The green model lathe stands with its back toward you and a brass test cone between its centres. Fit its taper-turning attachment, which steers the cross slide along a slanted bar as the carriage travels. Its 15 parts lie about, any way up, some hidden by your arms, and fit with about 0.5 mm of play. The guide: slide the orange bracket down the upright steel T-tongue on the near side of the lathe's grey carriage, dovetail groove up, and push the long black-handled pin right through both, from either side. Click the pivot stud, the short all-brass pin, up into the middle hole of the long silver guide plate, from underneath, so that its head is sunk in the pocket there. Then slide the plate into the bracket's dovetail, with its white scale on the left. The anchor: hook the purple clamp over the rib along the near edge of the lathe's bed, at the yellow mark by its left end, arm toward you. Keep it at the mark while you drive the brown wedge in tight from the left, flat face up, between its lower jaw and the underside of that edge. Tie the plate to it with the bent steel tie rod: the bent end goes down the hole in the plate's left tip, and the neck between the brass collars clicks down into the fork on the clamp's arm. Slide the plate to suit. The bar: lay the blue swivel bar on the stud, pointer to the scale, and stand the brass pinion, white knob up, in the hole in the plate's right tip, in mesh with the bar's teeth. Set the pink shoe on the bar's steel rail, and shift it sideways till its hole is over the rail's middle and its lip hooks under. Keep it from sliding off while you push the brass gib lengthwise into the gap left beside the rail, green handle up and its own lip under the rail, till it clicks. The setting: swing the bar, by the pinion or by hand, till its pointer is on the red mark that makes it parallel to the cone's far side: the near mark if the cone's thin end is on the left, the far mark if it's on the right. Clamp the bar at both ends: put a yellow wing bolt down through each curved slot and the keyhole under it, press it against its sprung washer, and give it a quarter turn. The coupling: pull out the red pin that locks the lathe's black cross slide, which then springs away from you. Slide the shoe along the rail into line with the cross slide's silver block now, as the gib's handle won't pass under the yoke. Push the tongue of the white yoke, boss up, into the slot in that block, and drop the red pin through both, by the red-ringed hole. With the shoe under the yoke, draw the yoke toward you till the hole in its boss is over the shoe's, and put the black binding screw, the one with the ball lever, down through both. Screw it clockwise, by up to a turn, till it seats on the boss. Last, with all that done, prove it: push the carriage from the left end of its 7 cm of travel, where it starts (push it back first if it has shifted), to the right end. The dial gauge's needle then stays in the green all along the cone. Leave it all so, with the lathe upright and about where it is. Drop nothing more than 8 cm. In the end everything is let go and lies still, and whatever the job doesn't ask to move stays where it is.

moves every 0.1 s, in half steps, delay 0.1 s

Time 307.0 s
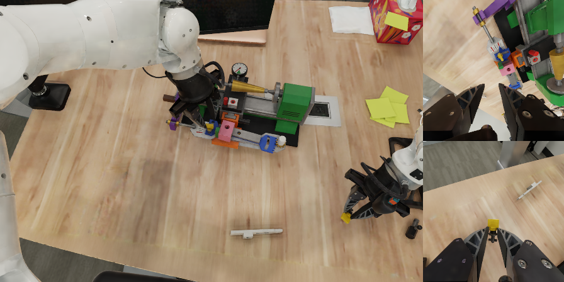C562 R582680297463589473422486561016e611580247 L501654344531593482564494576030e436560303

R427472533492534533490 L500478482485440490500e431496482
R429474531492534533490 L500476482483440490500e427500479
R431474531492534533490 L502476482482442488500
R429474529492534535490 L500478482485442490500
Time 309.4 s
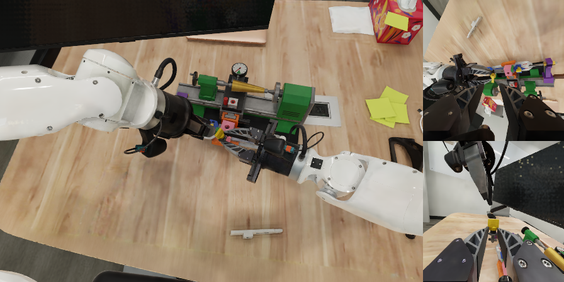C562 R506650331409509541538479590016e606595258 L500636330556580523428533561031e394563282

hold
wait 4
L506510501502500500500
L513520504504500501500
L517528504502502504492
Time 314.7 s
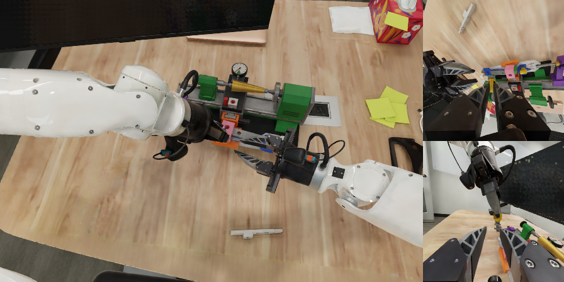C562 R516652325409514539535480591025e611593249 L509647334552581526425529560006e407564293

R529550444488488465506 L572536525493478523495
R533554440484486456506 L581540532491472529495
R533548444484486454505 L590540531490470531495e659526547
R532544446484484454500 L589542535490468531495e663542532
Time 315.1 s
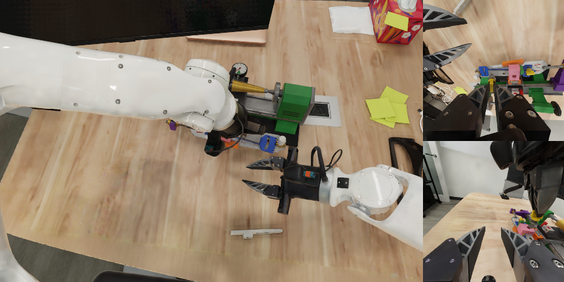C562 R522664312413543526521483596031e613590242 L522654340531591529411517543006e432563303

R530544446484482454500 L588544529489472526495
R529544444484482454500 L584542530493476521495
R527546442487484457500e500498502 L557544519496486513495
R525548441487484459500e497502510 L533548510497494506495
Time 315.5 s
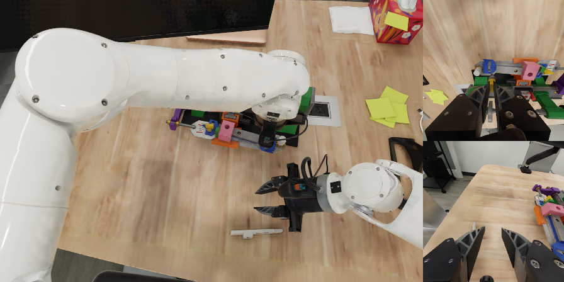C562 R529675300432572510504491599032e614587240 L539662347510596527403503525006e460572306

R519546443486488469500 L508542503497496504495
R512540452489490477500 L502532498
R510528467494492485500 L500518498
R503518477497494492500 L500508496
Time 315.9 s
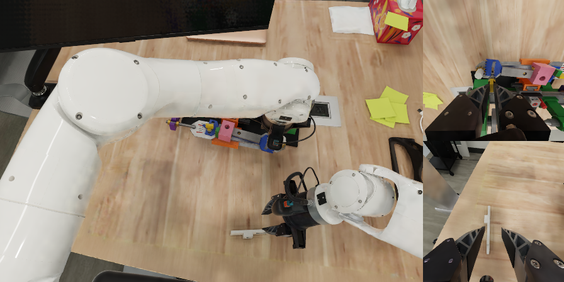C562 R533684290448585499496498600032e613588242 L541668348507596526402501522006e467577305

R503510490 L501504496
R499504494 L501504496e496510502
L500504496e496510502
L500504496
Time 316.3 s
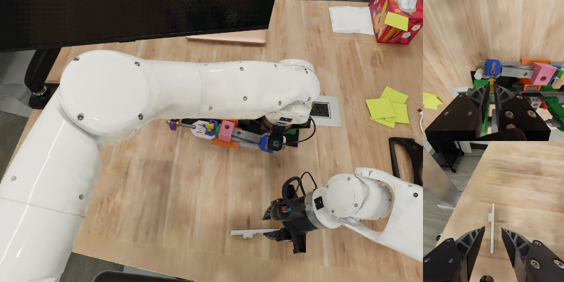C562 R534685288450586498494499600032e613588242 L541669348507596526402501522006e467578305

hold
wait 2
L500506498502502500495
L500512498
L498512498502500500495
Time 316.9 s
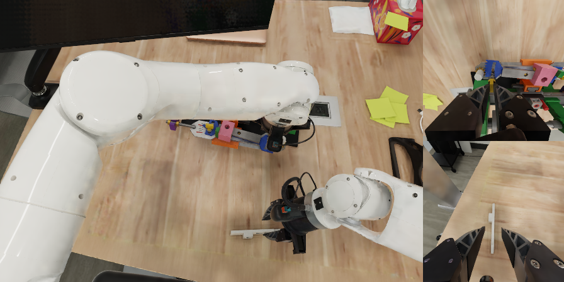C562 R534685288450587497494499600032e613588242 L541670348507596526403501523006e467579305

L498512500
L500514500
L498512500
L500512500
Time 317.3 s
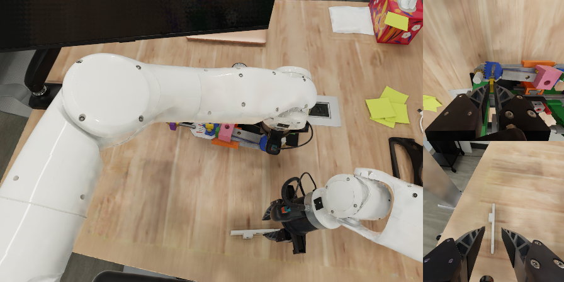C562 R534685288450587497494499600032e613588242 L541672348507596527403501523006e467580305

L500514500
L500510500
L500510502
L500514502
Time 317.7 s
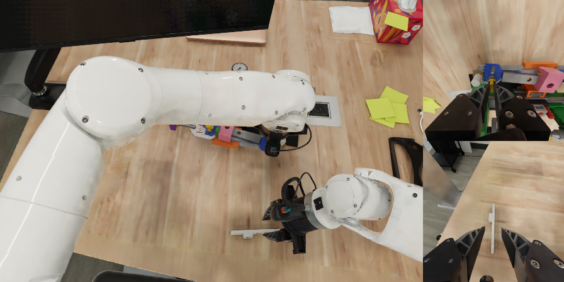C562 R534685288450587497494499600032e613588242 L541674348507596527403501523006e467581305

L500512500
L500512500
L500514500
L500512500
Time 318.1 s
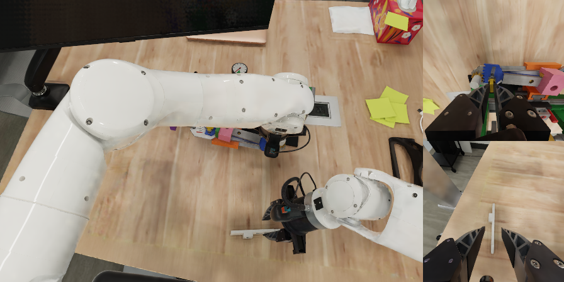C562 R534685288450587497494499600032e613588242 L541676348507596527403501523006e468583305

L500512500
L500514500
L500512498
L500508498e496514502
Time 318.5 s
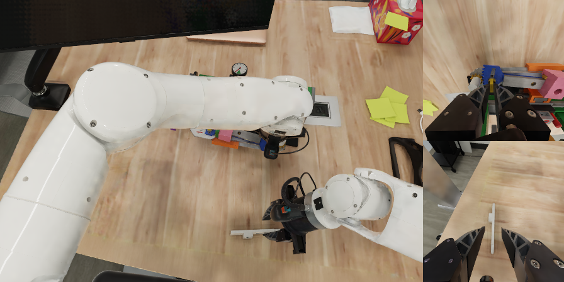C562 R534685288450587497494499600032e613588242 L541678348507596527403501523006e468584305

L500506498e494514503
L500500500
hold
hold
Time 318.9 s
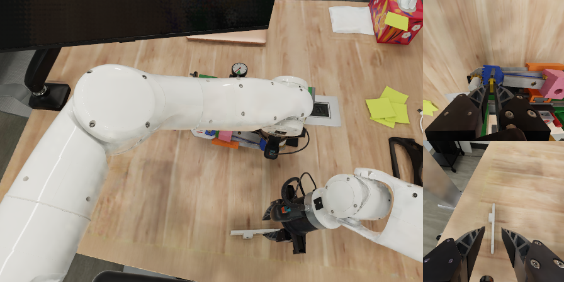C562 R534685288450587497494499600032e613588242 L541678348507596528403500523006e467585305

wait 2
L500502500500506500495
L500502500502512500495
L500502500502524500495
L502502498500532500495
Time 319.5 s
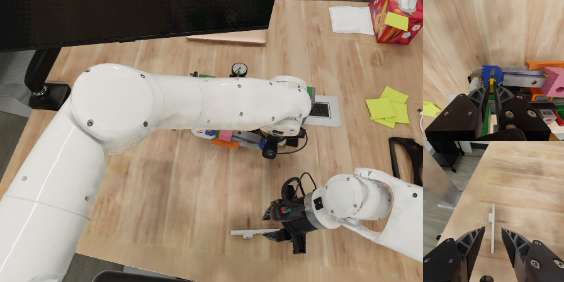C562 R534685288450587497494499600032e613588242 L541678348509596527404500530006e467585306

L502500498500534500495
L500498498500536500495
L500498498500536500495
L500500498500536500495
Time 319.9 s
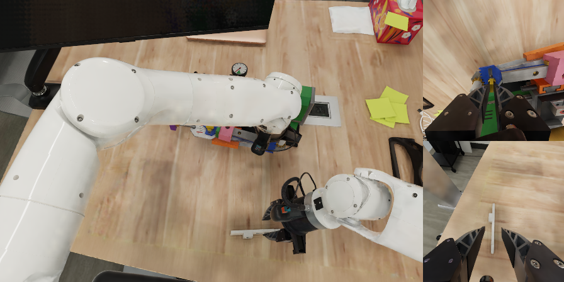C562 R534685288450587497494499600032e613588242 L542678348515596524415500553006e464583306

L500502498500536500495
L500502498500536502495e488506503
L500502498500534502495e492506503
L500504498498534500495
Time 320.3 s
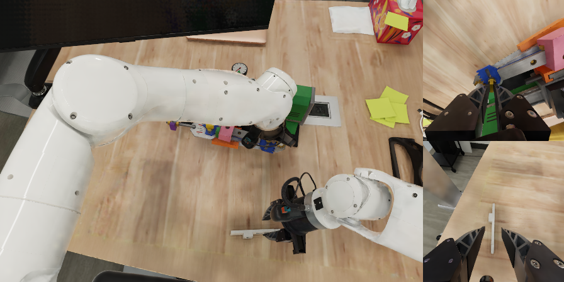C562 R534685288450587497494499600032e613588242 L542678348521596520433499574006e462582307

L500504498498536500495
L500502498500534500495
L500502498500534500495
L500502498500536500495
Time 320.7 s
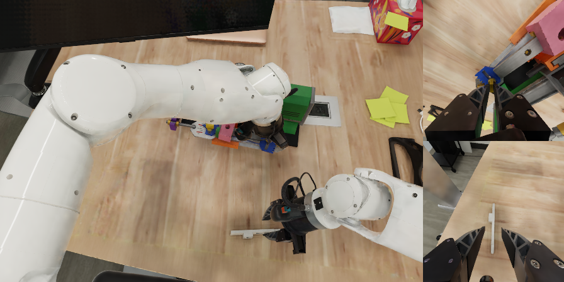C562 R534685288450587497494499600032e613588242 L542678347525596513454500589006e462582307

L500502498500536502495e523480493
L500502498500536502495e527480491
L500500498502536502495
L500502498500536500495
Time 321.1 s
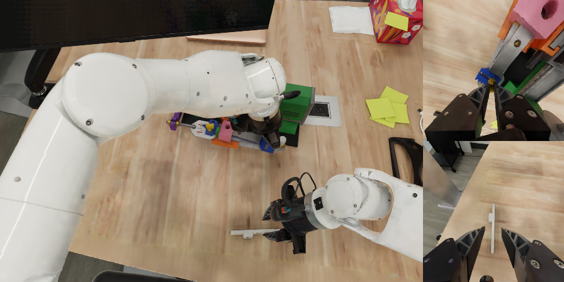C562 R534685288450587497494499600032e613588242 L542678347528596506479500598006e465579306

L500502498500536500495
L500504498502536502495
L500504498502536502495
L500506498500536502495
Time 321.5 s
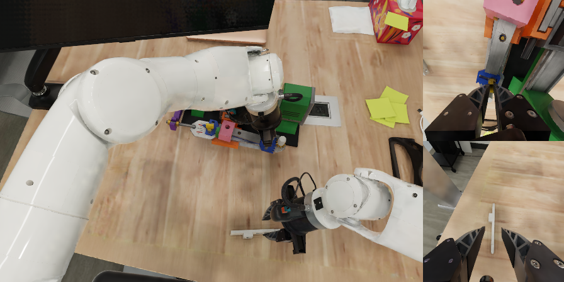C562 R534685288450587497494499600032e613588242 L542678347528596499506500600006e469580305

L500506498500526500495
L500506498500516500495
L500504498500508500495
L500504500
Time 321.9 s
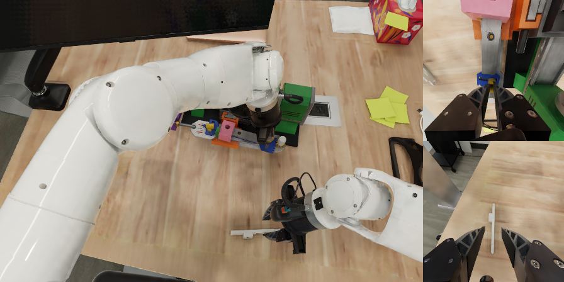C562 R534685288450587497494499600032e613588242 L542678346528596494522500598006e472581304

L500504498
L500504498
L500500500
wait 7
L500498500500500500514
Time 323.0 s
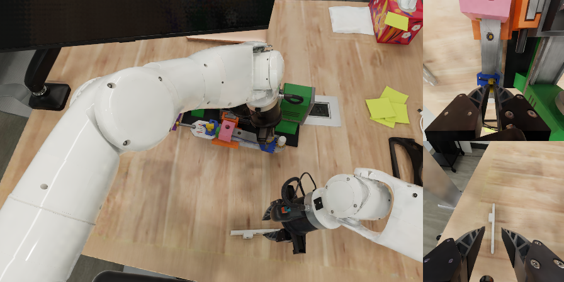C562 R534685288450587497494499600032e613588242 L542678346527596494523500597006e472582304

L500496500500500500509
L498488500500500500506
L496480502
L491462505
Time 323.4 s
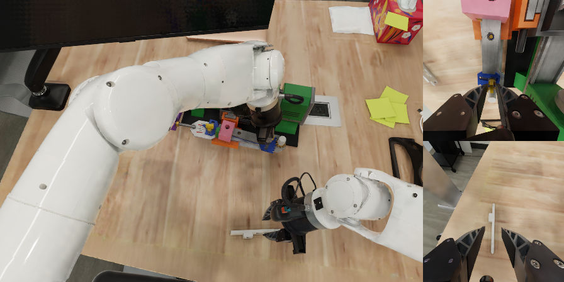C562 R534685288450587497494499600032e613588242 L542677346527596494523500597015e471580304

L486450504
L489452505
L492464503e478482505
L496480500e484494504
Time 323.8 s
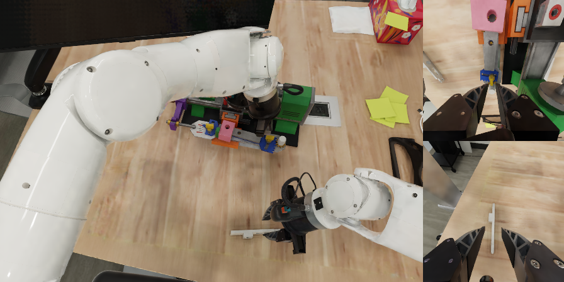C562 R534685288450587497494499600032e613588242 L539669347527596494523500597015e469575304

L502490498
hold
hold
hold
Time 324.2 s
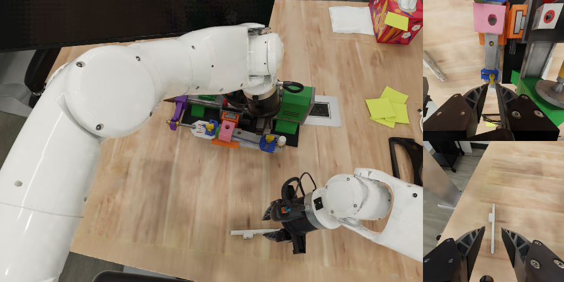C562 R534685288450587497494499600032e613588242 L539668347527596494523500597015e467574304

hold
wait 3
R498510500
R496518499
R491532495498500500494
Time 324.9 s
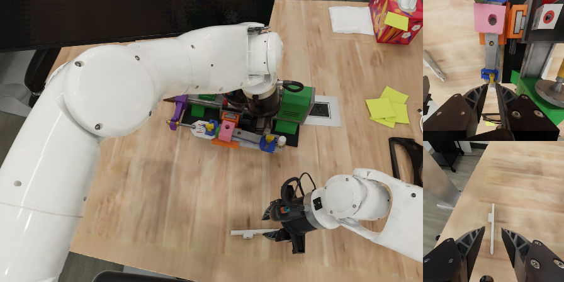C562 R533686288450587498494499600032e613588243 L539667347527596494523500597015e467574304

R489538495498500500494
R493528495
R493524495
R494522499
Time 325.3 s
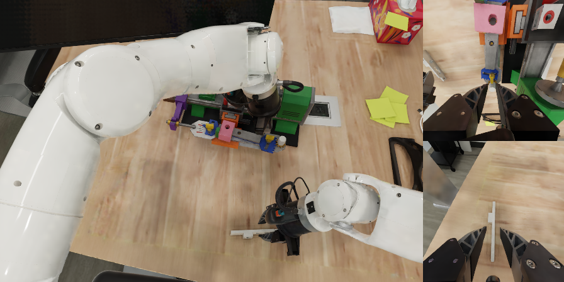C562 R532692288450587498494499600027e611590247 L539667347527596494523500597015e467574304

R493522495
R496516497
R496514497
R496514499
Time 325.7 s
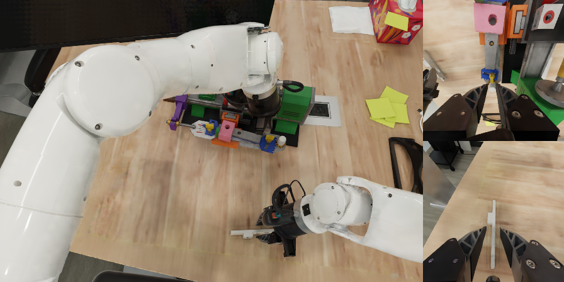C562 R531696288450587497494500600027e611591250 L539667347527596494523500597015e467574304

R496516499
R498512498
R498508498
R498506498
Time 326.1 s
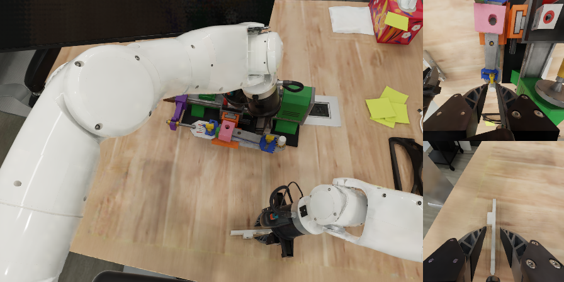C562 R530698287450587497494500600027e610592251 L539667347527596494523500597015e467574304

R500504500500500500474
R500502500500500500474
R500502500500500500488
R500502500500500500495
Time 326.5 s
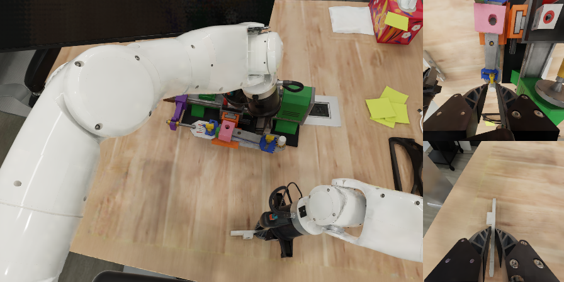C562 R530698287450587497494500600006e610592252 L539667347527596494523500597015e467574304

R500502500500500500495
R502502500500500500495
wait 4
R502490500 L492494497502500498506
R502480500 L481490492503502496506
R497452508498504500495 L460474485513508490511
